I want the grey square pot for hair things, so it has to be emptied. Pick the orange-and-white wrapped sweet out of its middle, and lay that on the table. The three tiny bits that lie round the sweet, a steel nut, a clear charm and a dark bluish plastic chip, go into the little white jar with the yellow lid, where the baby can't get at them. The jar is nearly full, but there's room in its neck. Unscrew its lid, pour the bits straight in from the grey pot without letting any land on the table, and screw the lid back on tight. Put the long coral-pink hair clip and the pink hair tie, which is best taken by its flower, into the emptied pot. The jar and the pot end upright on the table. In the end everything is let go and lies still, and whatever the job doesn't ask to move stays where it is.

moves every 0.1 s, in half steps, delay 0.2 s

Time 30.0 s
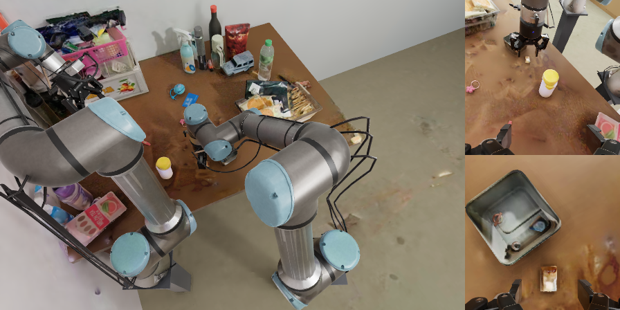C560 R473756389500600500496500400068 L392696402551581471474483405087

L616700441488532437500
L633698422489532431500
L634676412490526435500
L630654411490522439500
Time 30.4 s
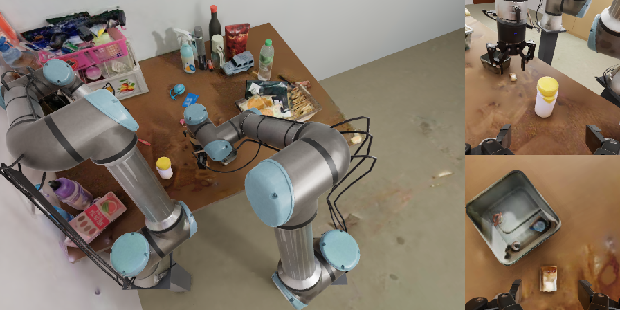C560 R473756389500600500496500400068 L405723396565563458455488412087

L609620422492518451500
L576578443495512466500
L545546465497506478500
L525524480498502488500
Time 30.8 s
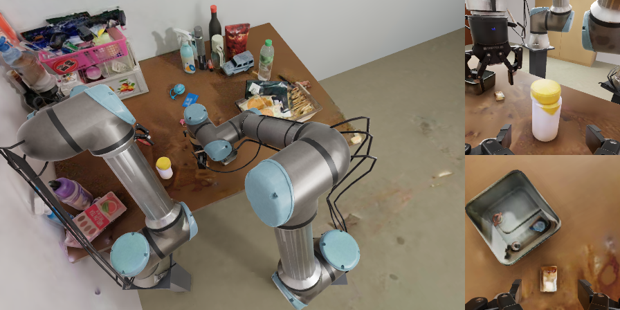C560 R473756389500600500496500400068 L420742387574543449444497417087

L513512490
L505506495
L504502497
hold
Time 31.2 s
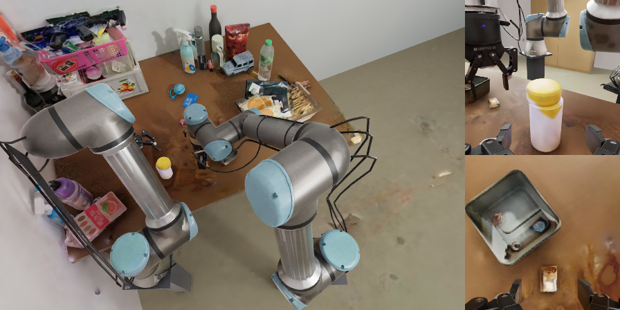C560 R473756389500600500496500400068 L424746383576538447443500418087

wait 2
L505508495
L513514490
L518522485
L522524482
L518520485
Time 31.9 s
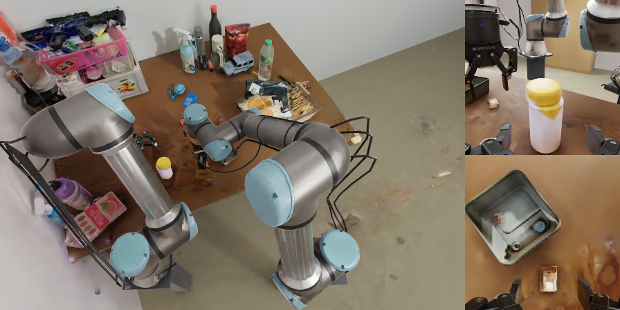C560 R473756389500600500496500400068 L425747383576537447443500418087

L518518485
L518516485
L518516485
L518514487
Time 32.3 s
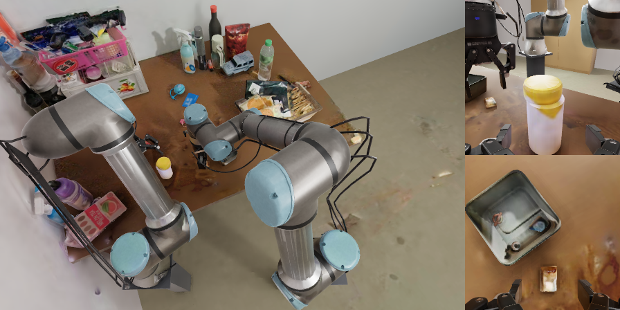C560 R473756389500600500496500400068 L427749381576537447443500418087

L518512487
L518510487
L517508489
L515508490500502502494
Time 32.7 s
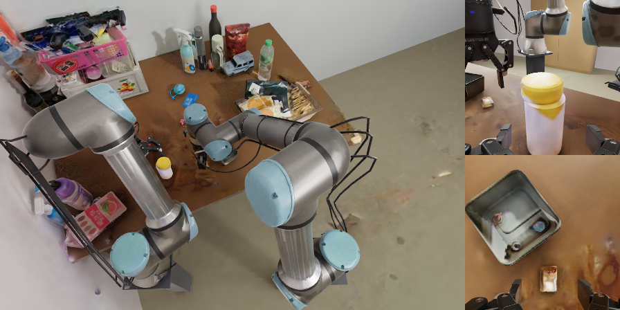C560 R473756389500600500496500400068 L429751379576537447443500418087

L513506490500502502494
L513504492500502502494
L511504492
L511502492
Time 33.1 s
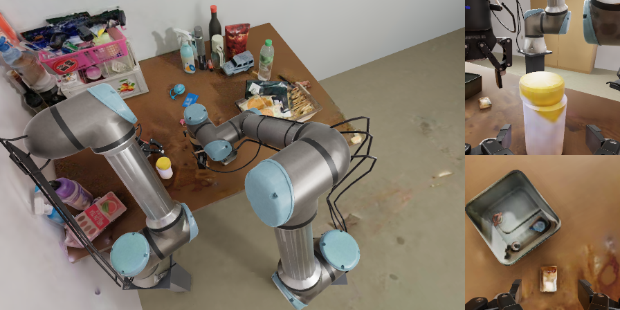C560 R473756389500600500496500400068 L431752377576537447443500418085

L509502493
L509502494
L507502495500500500492
L508502497500500500492
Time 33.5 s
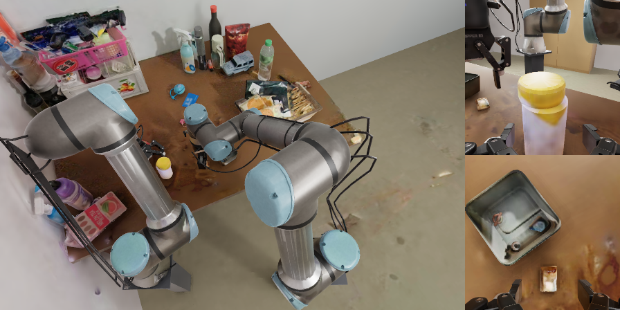C560 R473756389500600500496500400068 L432753376576537446442500418081

L508502497500500500493
L508500497
L508500497
L505500495
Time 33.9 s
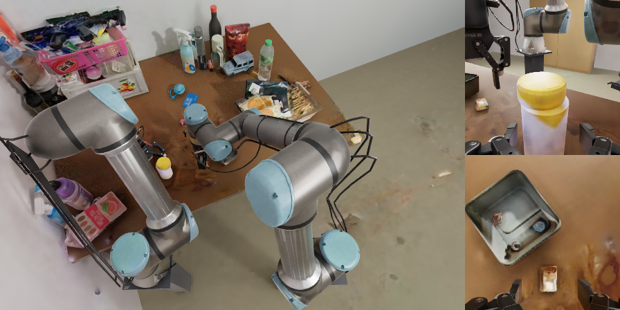C560 R473756389500600500496500400068 L433753376576537446442500418074

L505500495
L505500495
L508500497
L508500497
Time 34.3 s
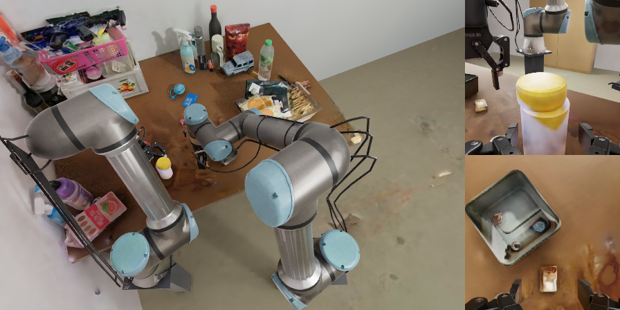C560 R473756389500600500496500400068 L434753375576537446442500418073

L506500497
L504500497
hold
hold
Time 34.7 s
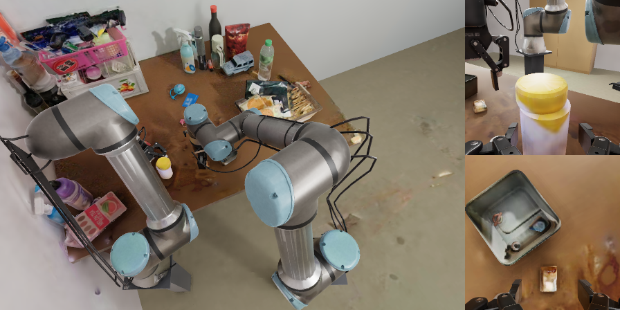C560 R473756389500600500496500400068 L435754375576537446442500418073

hold
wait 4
L500500502500500500460
L500500500500500500460
L500500500500500500460
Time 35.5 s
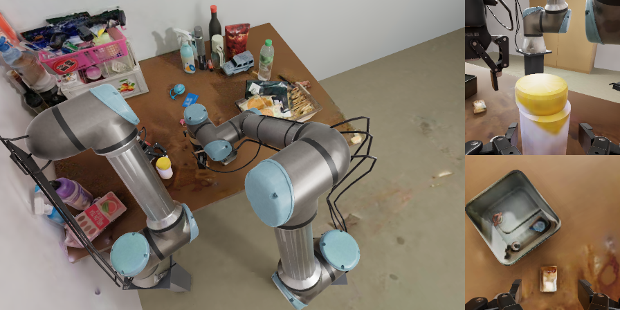C560 R473756389500600500496500400068 L435754374576537446442500418073

hold
L500500500500500500460
L500500500500500500460
L500500500500500500460
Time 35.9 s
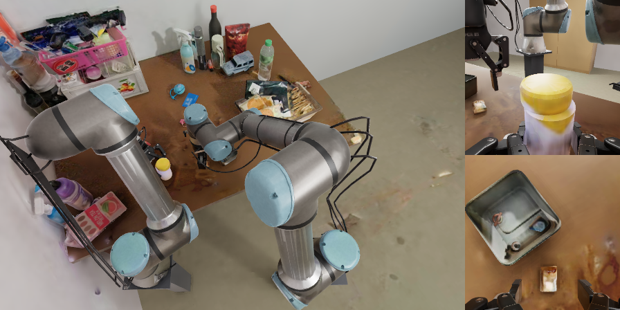C560 R473756389500600500496500400068 L435754374576537446442500418052

L500500500500500500460
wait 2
R484490501500498500500
R441462495500488500500
R380422485500476500500
R326384465500462500500
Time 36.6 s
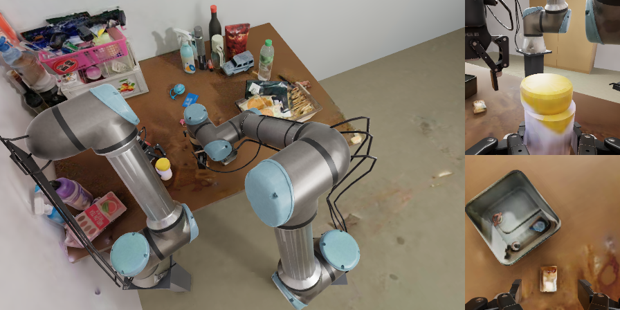C560 R473756389500600500496500400068 L435754374576537446442500418052

R292356442500454500500
R331382446500462500500
R342382436500464500500
R379406442500472500500
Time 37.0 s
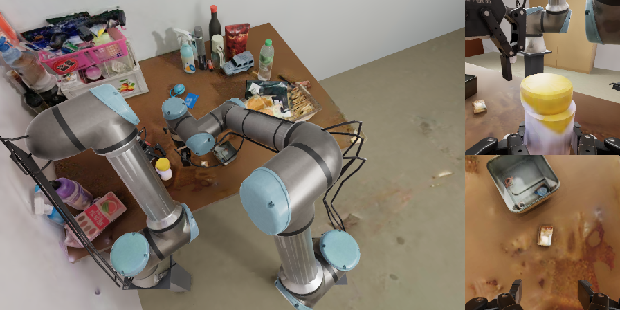C560 R455744386500600500509500400068 L435754374576537446442500418052

R416434455500480500500
R447458470500488500500
R471478482500494500500
R485490492
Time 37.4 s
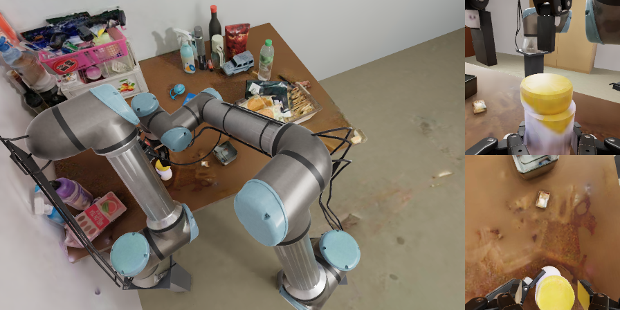C560 R439732379500600500521500402068 L435754374576537446442500418052

R493498495
R496500499
hold
hold
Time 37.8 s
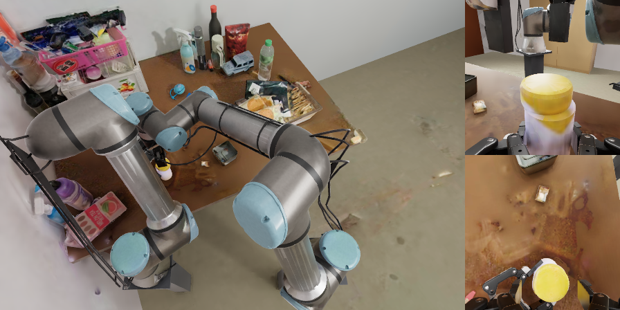C560 R437729377500600500523500403068 L435754374576537446442500418052

hold
R495512497
R493520495
R493518495
R493522493
R495524493
R495524493
R495526493
